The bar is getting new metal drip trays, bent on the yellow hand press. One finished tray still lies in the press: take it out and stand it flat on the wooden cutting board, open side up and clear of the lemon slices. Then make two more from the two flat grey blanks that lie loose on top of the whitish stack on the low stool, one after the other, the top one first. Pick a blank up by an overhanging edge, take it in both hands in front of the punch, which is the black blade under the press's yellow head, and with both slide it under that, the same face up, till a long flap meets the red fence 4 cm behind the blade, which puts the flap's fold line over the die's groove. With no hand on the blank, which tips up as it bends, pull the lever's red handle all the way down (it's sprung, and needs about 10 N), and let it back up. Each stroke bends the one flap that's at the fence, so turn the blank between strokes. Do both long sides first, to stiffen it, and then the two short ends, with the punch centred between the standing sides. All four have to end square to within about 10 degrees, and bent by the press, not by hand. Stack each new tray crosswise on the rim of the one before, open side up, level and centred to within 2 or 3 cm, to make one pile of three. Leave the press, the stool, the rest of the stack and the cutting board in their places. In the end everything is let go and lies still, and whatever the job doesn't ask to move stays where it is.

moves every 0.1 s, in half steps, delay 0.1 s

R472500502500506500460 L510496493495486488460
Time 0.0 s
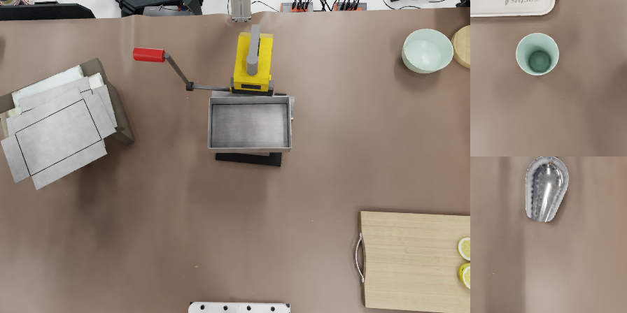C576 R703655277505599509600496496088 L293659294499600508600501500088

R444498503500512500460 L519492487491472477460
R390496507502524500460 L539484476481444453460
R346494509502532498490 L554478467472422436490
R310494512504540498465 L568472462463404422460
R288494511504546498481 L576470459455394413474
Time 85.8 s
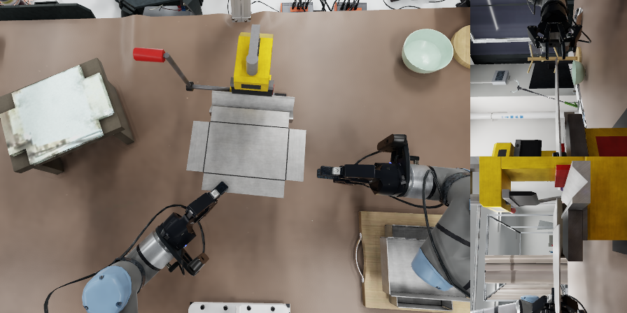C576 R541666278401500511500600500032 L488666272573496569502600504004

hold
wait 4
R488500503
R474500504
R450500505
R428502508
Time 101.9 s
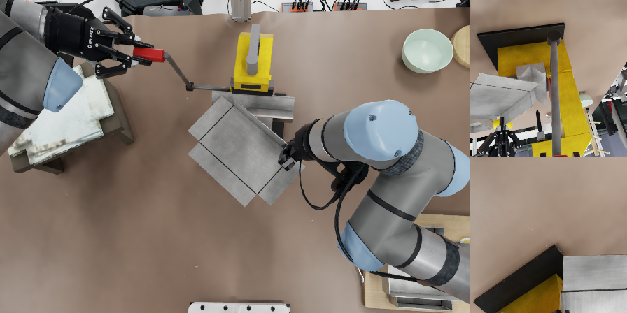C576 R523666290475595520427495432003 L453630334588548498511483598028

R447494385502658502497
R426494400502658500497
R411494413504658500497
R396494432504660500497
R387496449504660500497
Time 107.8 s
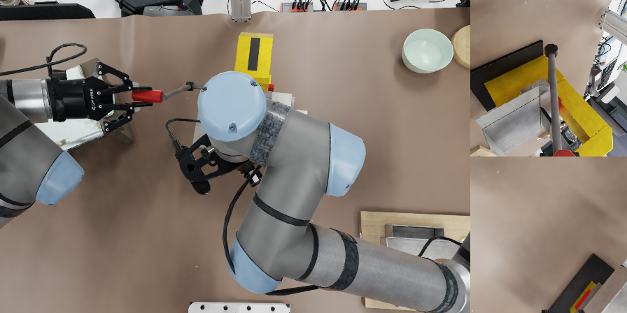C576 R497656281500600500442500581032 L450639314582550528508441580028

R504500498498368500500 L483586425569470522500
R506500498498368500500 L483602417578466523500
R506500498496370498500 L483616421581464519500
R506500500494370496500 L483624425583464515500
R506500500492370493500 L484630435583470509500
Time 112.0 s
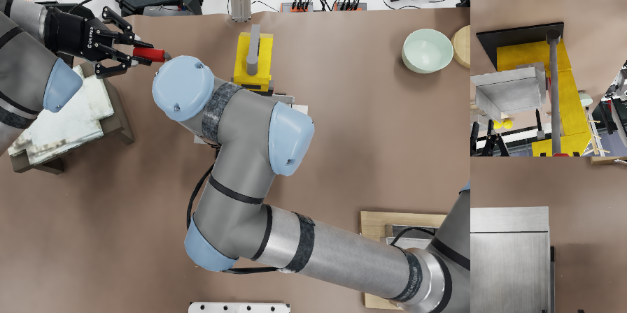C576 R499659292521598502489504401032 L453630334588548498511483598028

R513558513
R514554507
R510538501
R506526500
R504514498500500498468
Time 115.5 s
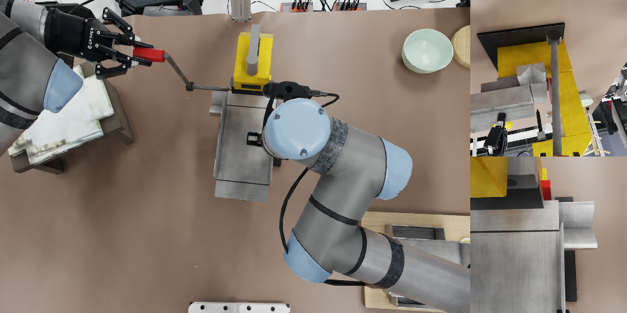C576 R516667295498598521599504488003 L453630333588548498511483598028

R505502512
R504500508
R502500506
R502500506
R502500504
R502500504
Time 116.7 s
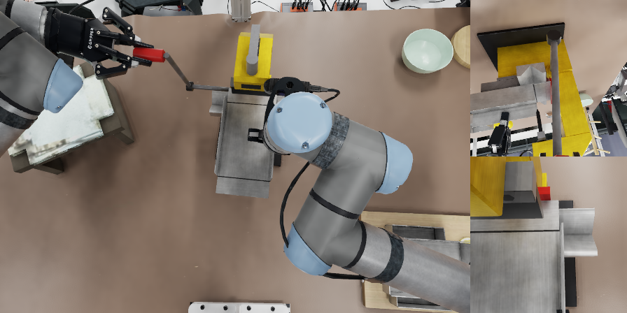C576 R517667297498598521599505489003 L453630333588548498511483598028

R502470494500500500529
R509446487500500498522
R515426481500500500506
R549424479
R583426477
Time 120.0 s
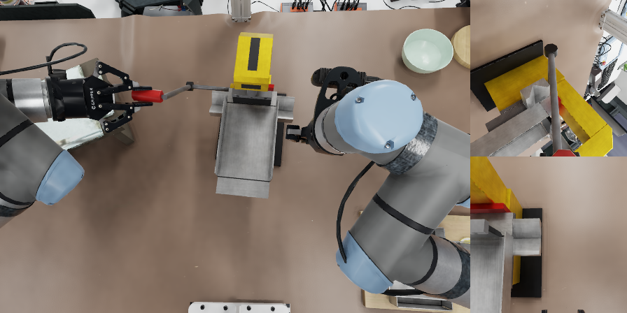C576 R535653294498598521599505489032 L451638314582550528509441580028

L483588423567470522500
L483604417576466523500
L483618421581464519500
L483626425585464515500
L484630435585470509500
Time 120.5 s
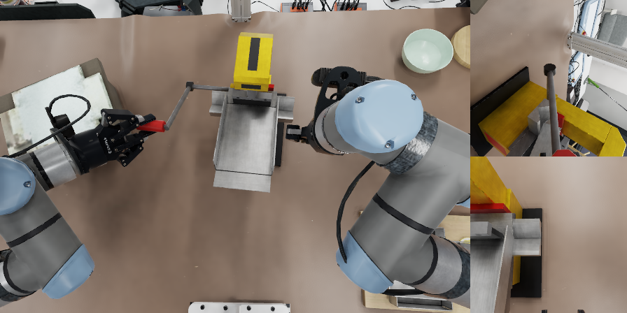C576 R535653294498598521599505489032 L449653303570539560504414551029

L484632443582476503500
L487624455572484500500
L488614465562490496500
L488590475546494497500
L489568483532496498500
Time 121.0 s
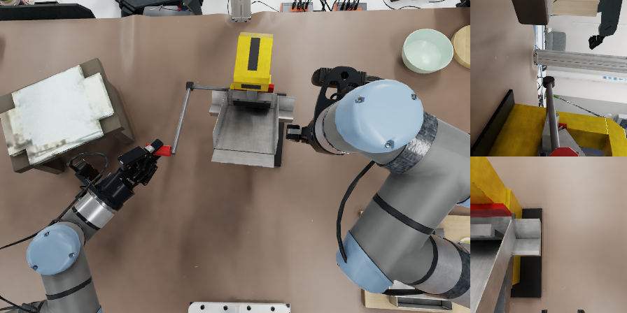C576 R535653294498598521599505489032 L449669297563513576501401516029

L491540489516498501500
L492518493504498502500
L492478498480500503500
L492444504460502506500
L493394520430510506500
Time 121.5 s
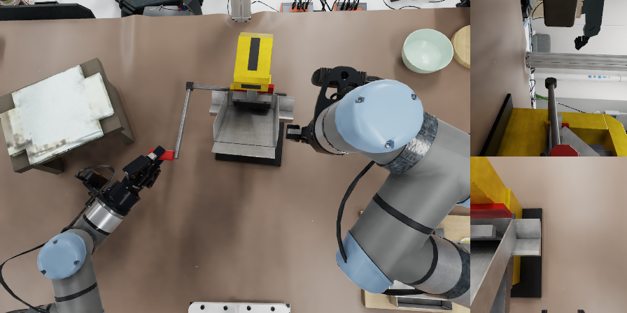C576 R535653294498598521599505489032 L448673296563509578501401511029

L494354534408518506500
L496336558390530499500
L495328574379538491500
L498338596377542482500
L501346614374546474500
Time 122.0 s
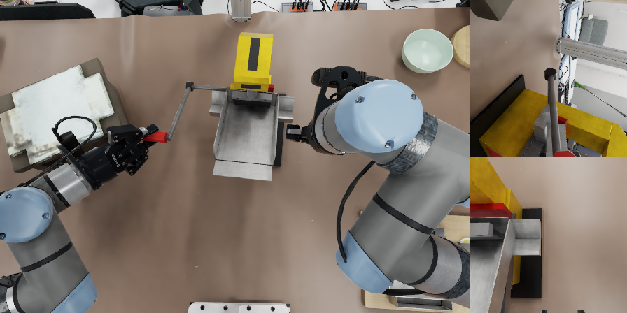C576 R535653294498598521599505489032 L449654303571538559505414550028

L507362642370542468500
L512372664366538466500
L510396662378530473500
L505418650393520485500
L497448608424514495500
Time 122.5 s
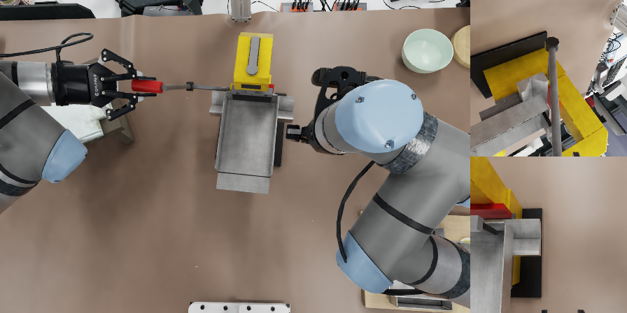C576 R535653294498598521599505489032 L453635322587547515508458590028

L492470571452506499500
L492486539474504502500
L495494520488500501500
L497498510
L498500504
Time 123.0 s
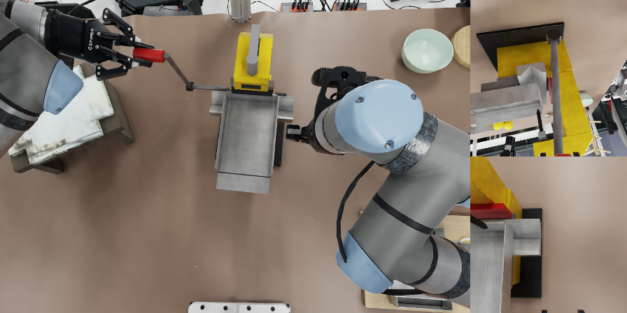C576 R535653294498598521599505489032 L453630333588548498512482598028

hold
hold
hold
hold
R478502501
R456504505
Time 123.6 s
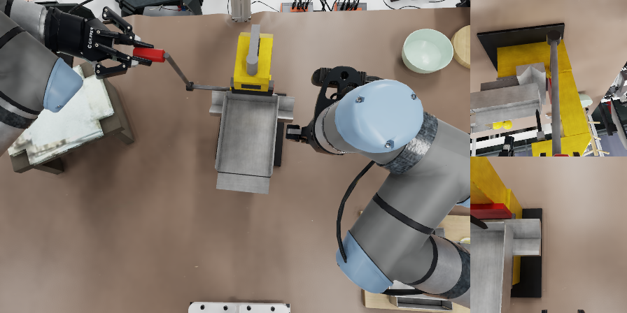C576 R535653294498598521599505489032 L453630334588548498511483598028

R419512511498500500500
R389520515
R391532517
R399542518496500500500
R431558516
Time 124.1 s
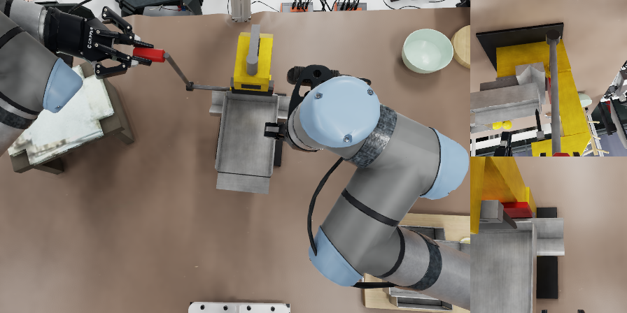C576 R522656296498598520599504489032 L453630333588548499511483598028

R457572517
R477570513
R489566513
R495546508
R498532504
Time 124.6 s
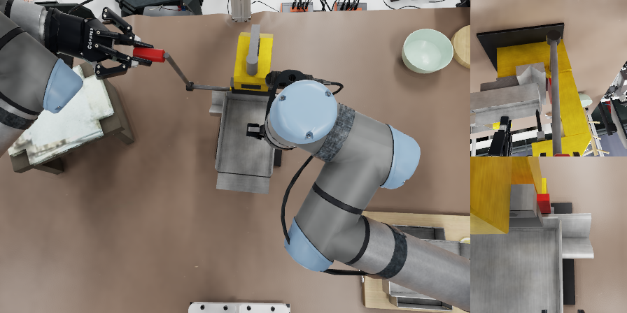C576 R517665298498598519599505489032 L453630333588548499511483598028

R500518500500500498468
R500508498500500498468
R502504498500500498468
hold
R500500498500500500477
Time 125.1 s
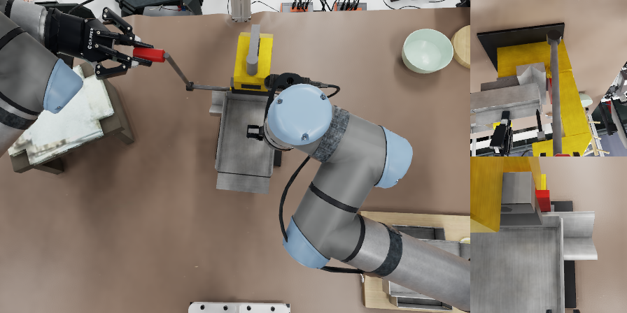C576 R517667299498598519599504489015 L453630333588548498511483598028

R500500500500500500493
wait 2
R497496490
R497494480
R493490452500520500497
R487488427500540500497
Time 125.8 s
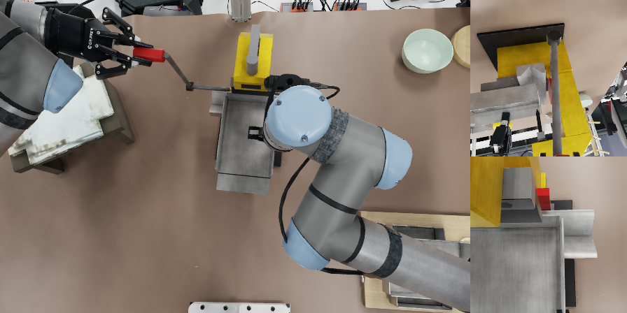C576 R517667297499598519599504488003 L453630333588548498511483598028

R476490409500578500497
R468494396500610500497
R454494405502636500497
R443494413502652500497
R434496432502660500497
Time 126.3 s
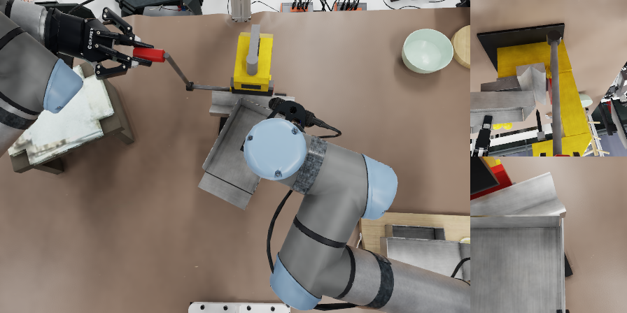C576 R512666283508598517581504442003 L453630333588548499511483598028

R429496446502662500497
R422498465502664500497
R416498477502664500497
R415498493500666500497
R416496507500666498497
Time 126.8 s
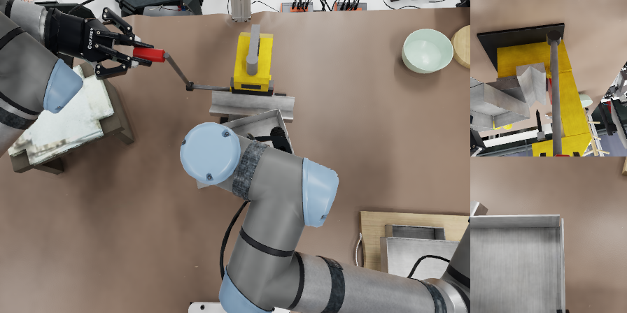C576 R502666277518598507518504402003 L453630333588548499511483598028

R421496525500666498497
R426494541500666498497
R435494554500666498497
R442494566500666500497
R455494579500666500497
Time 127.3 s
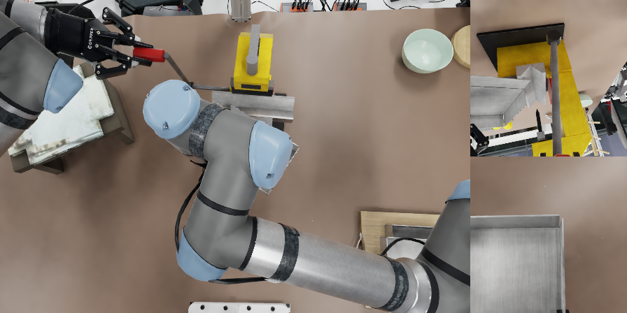C576 R490666280518598491436504423003 L453630333588548499511483598028

R463494590500666500497
R476496594500646500497
R486496593500626500497
R495496582500588500497
R500498572500556500497
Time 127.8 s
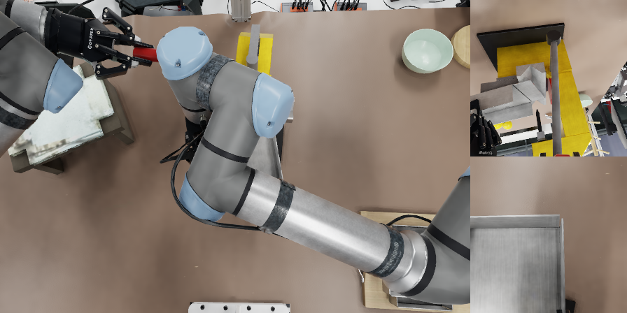C576 R485666294505598480400505498003 L453630333588548499511483598028

R504498558500530500497
R503498546500514500497
R502498532500506500497
R501496522
R501496514
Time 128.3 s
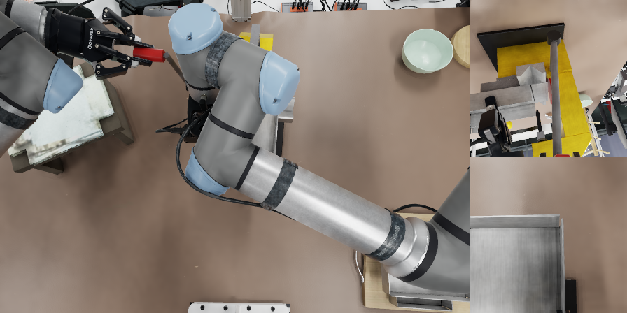C576 R486667300503598480401505510003 L453630333588548499511483598028

R500494508
R500494506
R500494504
R500496504
hold
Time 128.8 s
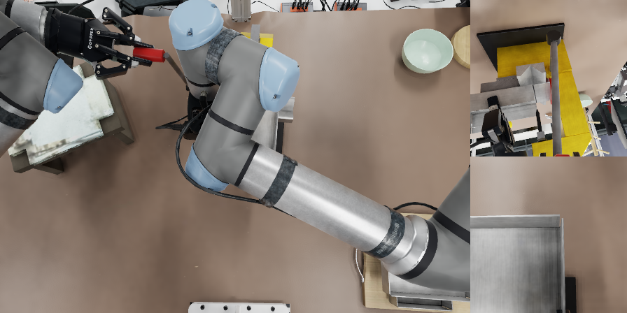C576 R486666301503598480401505510003 L453630333588548499511483598028

hold
hold
hold
R500502500500500500529
R500502500500500500529
R500490496500500500529
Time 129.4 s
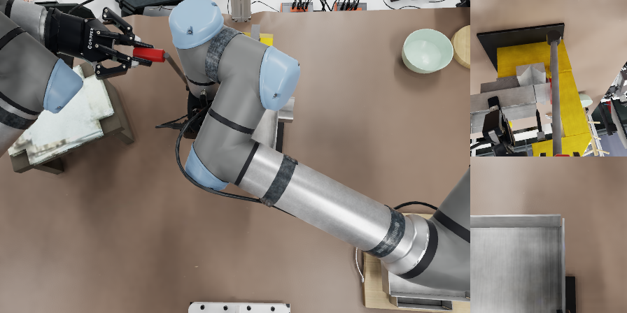C576 R486666301502598480401505510003 L453630333588548499511483598028

R500476492500500500529
R499456480502500500522
R498438470502500500506
R500424442508500502500
R503416416514500501500
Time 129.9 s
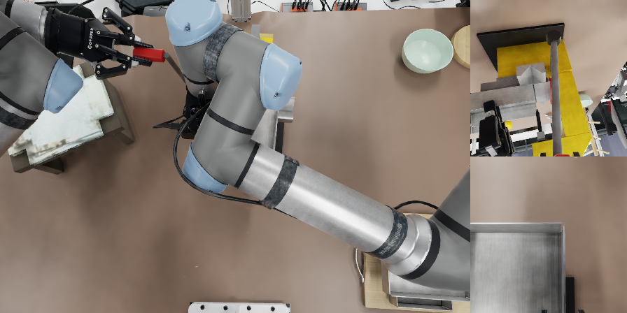C576 R485661300502598481401504510032 L453630333588548499511483598028

R507420381522502503500
R509426353528500502500
R509436355530500504500
R510446365528500504500
R508464401520500503500
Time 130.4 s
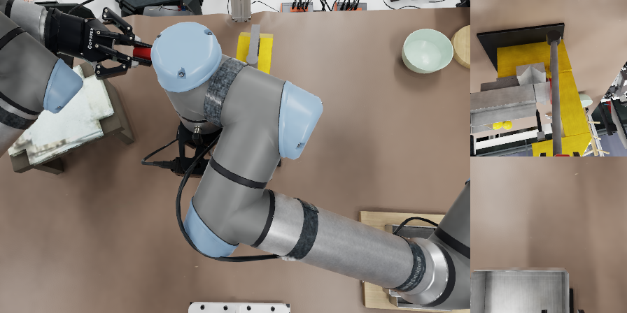C576 R486649284501600493401502511032 L453630333588548499511483598028

R506478434512500501500
R504490462
R503498478
R501502486
R501504490
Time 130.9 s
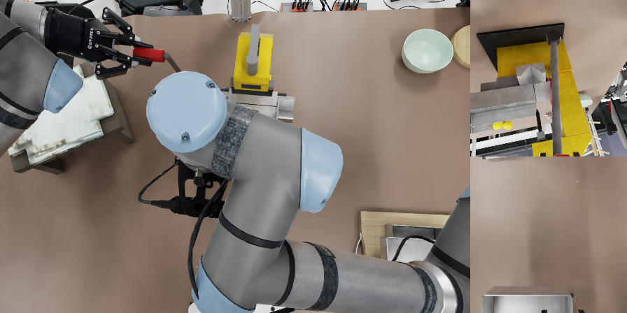C576 R487645275500600500401500511032 L453630333588548499511483598028

R502504492
R502504494
R500504498
hold
hold
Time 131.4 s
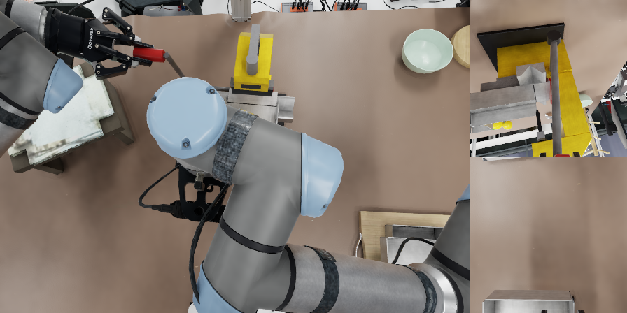C576 R487645274500600500401500511032 L453630333588548499511483598028

hold
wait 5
R506496500500484500500 L497506480512500501500
R510496499500468500500 L493514458526500502500
R520496497500440500500 L489528425549496507500
R528496494500416500500 L486546395567494510500
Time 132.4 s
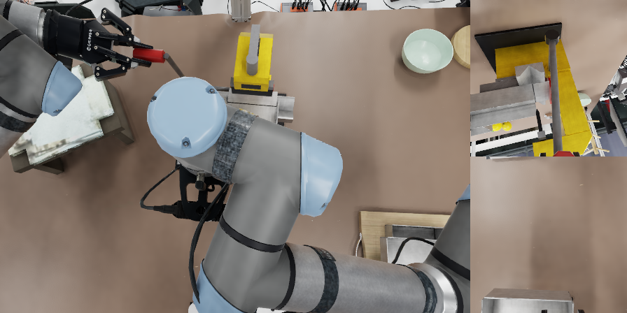C576 R487646274500600499400500505032 L452630332588548501511478597028

R534498494500396500500 L483554387573490516500
R538498492500382500500 L481560387575488519500
R542500491500374500500 L482558403567484522500
R542500491500370500500 L483556417557484523500
R544500491500368500500 L483562423557480523500
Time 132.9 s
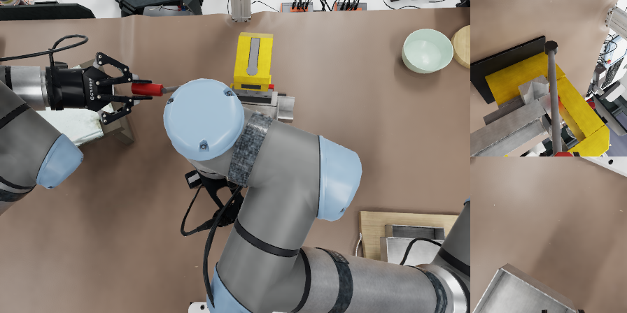C576 R492645273500600500411500453032 L451637317584549523509446584028

R544498491500368500500 L483570425559476522500
R542498493500370500500 L485586423567470522500
R542498493500372498500 L483600419573466522500
R542500495502372496500 L483616421581466519500
R542500497504370494500 L483626423585466515500
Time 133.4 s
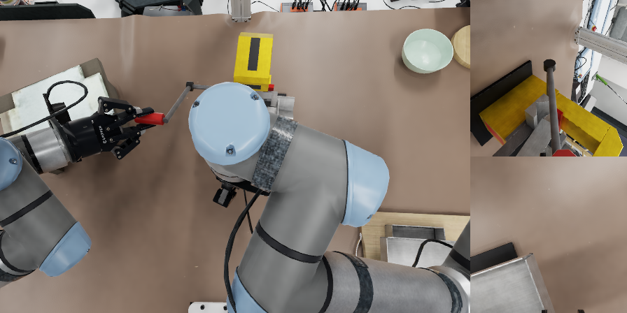C576 R498645272500600500461500408032 L449648306574545551505422562029

R544502501507370492500 L486632433585470509500
R544504503511368489500 L486634443582476503500
R542504505513368489500 L487626455572482500500
R542506503513368489500 L488616465564488498500
R540506506513370487500 L488590475546494497500
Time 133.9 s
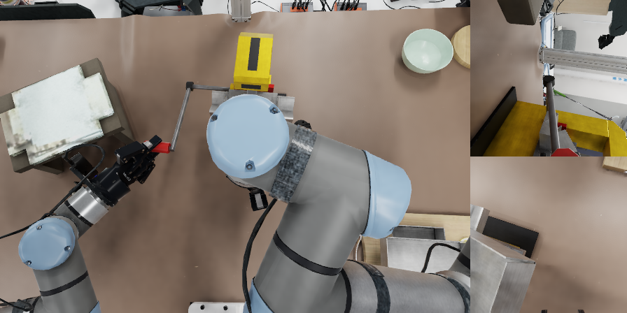C576 R504645272503600505528504404032 L449666298564519575502403523029

R540506506513372487500 L491566483532496498500
R540506506513372487500 L491538489516498499500
R538504506513370487500 L494518492504498502500
R536504504513378489500 L494478498480500503500
R534504504513384489500 L494444504460502506500
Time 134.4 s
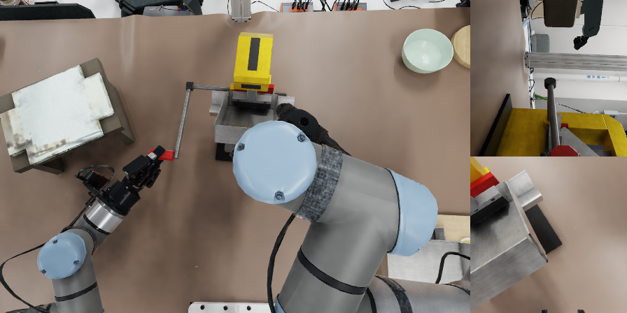C576 R510645274502599514582506444032 L448674296562505578500400507029

R528504502509408491500 L495394518430510506500
R522504501508430494500 L496354534408518506500
R514502499506456496500 L497338556392530499500
R508502498502478498500 L496332572383538491500
R504502498502490500500 L498340594379542481500
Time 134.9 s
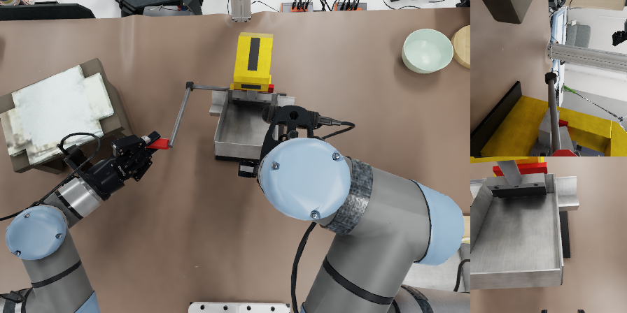C576 R514646274498598519599504487032 L449656302569536562505411546028

L503346614374546474500
L509362642370542468500
L512372666366538466500
L510394662376530474500
L505418650393520483500
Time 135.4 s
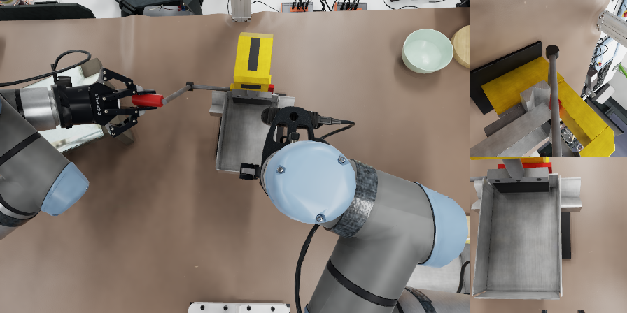C576 R514646274498598520599505489032 L452639317584548524506447584028

L497446608424514495500
L494470570452508499500
L494484538474504502500
L497494518488502501500
L498498508
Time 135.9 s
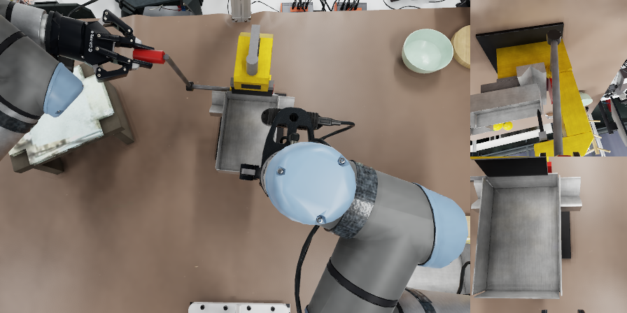C576 R514646274498598520599505489032 L453630333588548499512481598028

L498500504
hold
hold
hold
hold
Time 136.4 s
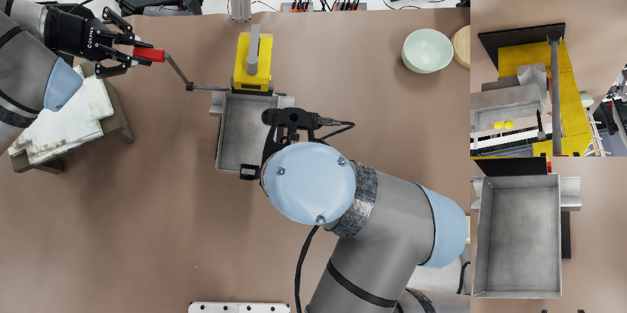C576 R514646274498598520599505489032 L452630334588548498512483598028

hold
R503510524
R507520548
R512538593
R518554629502500500500
R520566635
R520574629504500498500
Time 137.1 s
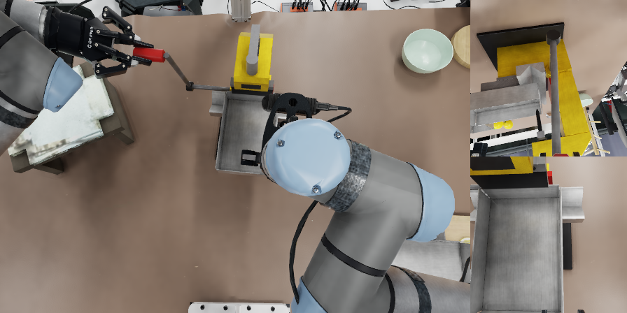C576 R515650283498598520599505489032 L453630334588548498512483598028

R516582599
R510588570
R507580546
R504572530
R503552518
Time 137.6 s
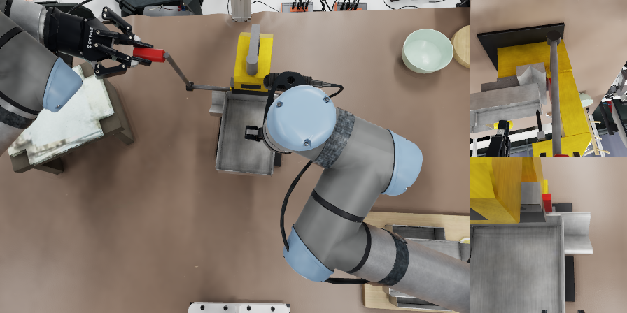C576 R517663297499598521599504489032 L452630333588548498512483598028

R503536510
R502522504500500500468
R502510500500500500468
R502506500500500500468
hold
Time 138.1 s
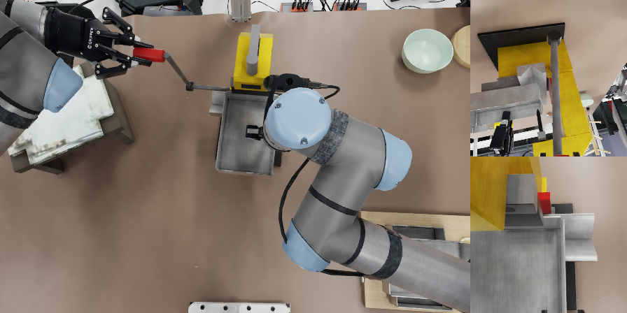C576 R517667299499598521599504489023 L453630333588548498512483598028

R500502498500500500477
R500502498500500500493
hold
hold
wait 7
R500498496 L500498500500500500521
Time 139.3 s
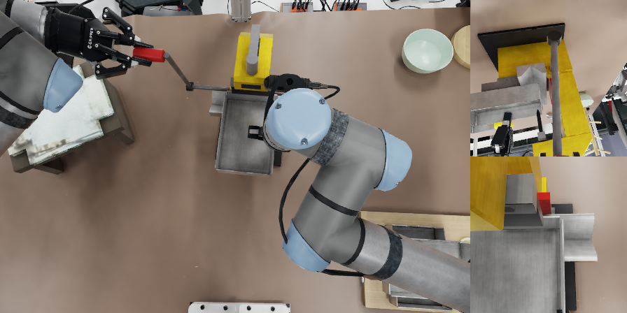C576 R517667299498598522599504489003 L452630333588548498512483598028

R500496492 L498498500500500500521
R496492472 L482490501500500500521
R493488454 L468482502500500500521
R503484420 L442466502500500500510
R513480389 L420456503
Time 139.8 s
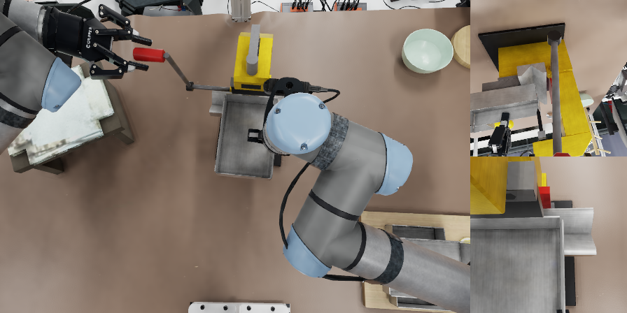C576 R517666296499598521599504489003 L451629333588548498512483598050

R539476359 L406450502
R560472340 L398446502
R588470328 L408452502
R607468321 L422460501
R630472334500498500497 L448474501
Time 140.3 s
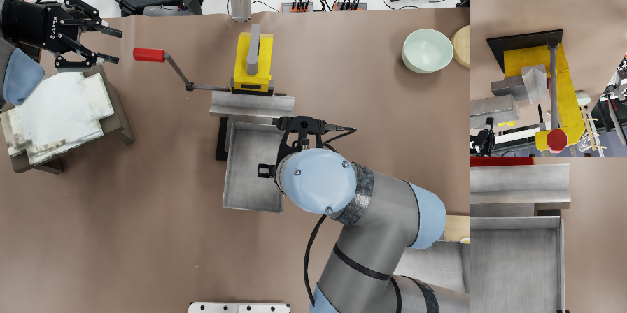C576 R523663275499598521599504489003 L439622334588548498512483598050

R645474347 L472486500
R664482366 L486494499
R679486381500496502497 L494496500
R686490390 L496498500
R690492396 L496498500
